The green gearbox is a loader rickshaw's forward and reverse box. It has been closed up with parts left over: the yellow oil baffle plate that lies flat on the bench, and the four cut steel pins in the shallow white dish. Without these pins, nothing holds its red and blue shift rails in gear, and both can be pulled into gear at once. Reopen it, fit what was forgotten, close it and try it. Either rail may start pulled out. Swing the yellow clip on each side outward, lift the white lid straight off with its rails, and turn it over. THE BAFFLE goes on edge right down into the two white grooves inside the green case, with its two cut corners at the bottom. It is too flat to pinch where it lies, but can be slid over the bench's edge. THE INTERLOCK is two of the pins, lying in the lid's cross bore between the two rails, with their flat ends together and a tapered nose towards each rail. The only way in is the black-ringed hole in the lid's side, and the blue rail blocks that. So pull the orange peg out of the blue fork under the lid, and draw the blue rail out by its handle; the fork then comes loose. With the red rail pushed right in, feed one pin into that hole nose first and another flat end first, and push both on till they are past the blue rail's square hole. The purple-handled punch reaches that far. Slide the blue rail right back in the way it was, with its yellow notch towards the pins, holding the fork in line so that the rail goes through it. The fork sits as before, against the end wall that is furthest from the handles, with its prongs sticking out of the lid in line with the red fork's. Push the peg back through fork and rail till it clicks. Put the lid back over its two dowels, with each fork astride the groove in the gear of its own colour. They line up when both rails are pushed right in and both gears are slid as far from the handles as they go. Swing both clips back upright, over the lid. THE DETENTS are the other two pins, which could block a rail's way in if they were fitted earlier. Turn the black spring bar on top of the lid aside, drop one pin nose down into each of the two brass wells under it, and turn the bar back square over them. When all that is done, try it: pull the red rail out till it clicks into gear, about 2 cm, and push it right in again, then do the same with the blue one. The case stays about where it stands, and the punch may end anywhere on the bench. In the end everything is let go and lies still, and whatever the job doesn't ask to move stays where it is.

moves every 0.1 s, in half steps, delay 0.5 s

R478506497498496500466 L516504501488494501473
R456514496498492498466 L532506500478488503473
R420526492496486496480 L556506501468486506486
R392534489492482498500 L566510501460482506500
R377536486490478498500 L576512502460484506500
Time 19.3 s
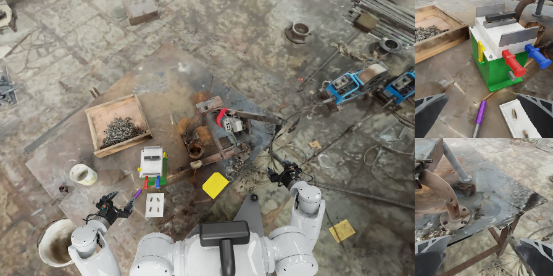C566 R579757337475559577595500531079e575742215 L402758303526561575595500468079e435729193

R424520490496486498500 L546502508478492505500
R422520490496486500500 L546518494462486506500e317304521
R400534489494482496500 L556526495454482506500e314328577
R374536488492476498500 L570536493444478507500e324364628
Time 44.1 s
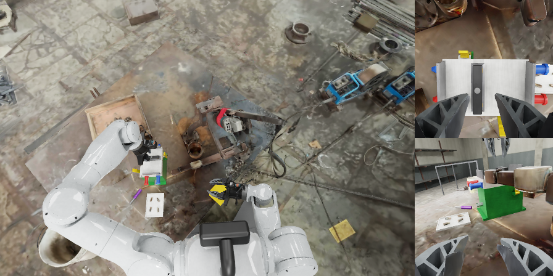C566 R496767310401510513514514598039e564748225 L434747348517599500504500400029e401655277

R490490492505484512500e542492552 L498532504
R496496494504492506500 L498514504
R498498498 L500504502
R498496500
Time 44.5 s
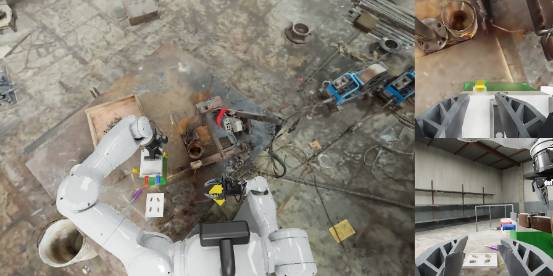C566 R491756306405472487485503599039e568750240 L442755354521598501504500400029e405657284

R498496500
R498496500
R500496500
R500494500
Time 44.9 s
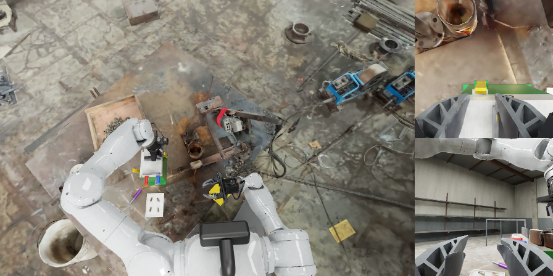C566 R490756305407468480479500598039e574749248 L441759354521598500504500400029e406660286

R498494502
R498496502
R498496500
R498494500
R498494500
R500494500
R500496500
R498496500
R498494500
R498494500
R498494500
R498496500
R498496500
R500496500
R500496500
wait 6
L502512500
L504522500
L506530498
L508532500
L506526498
L504518498
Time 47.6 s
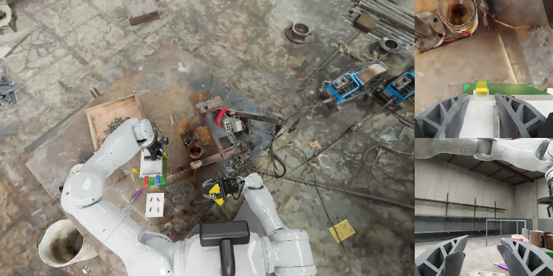C566 R490755305408467480479500598039e574749248 L442759355521598501504500400029e406660286

L502508500500500500494
L502502500500500500494
L500500500500500500488
L500500500500500500488
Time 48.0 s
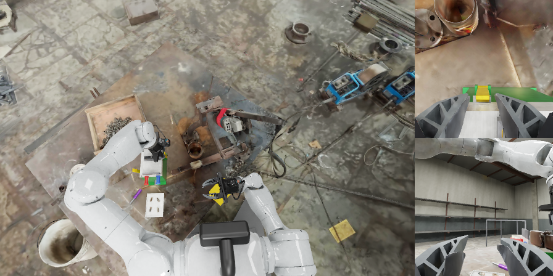C566 R490755305408467480479500598039e574749248 L443765354521598501504500400029e407662288

L500500500500500500489
L500500500500500500491
L500500500500500500494
L500500500500500500494
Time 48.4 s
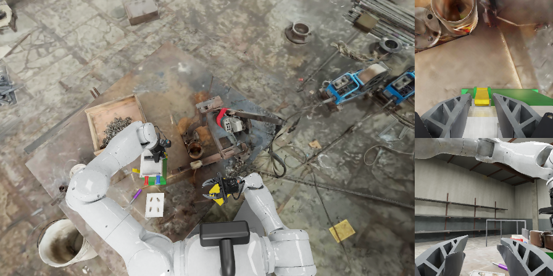C566 R490755305408467480479500598039e574749248 L443766354521598501504500400019e407663289

L512500499500500500504
L526502499
L538508500
L544514500
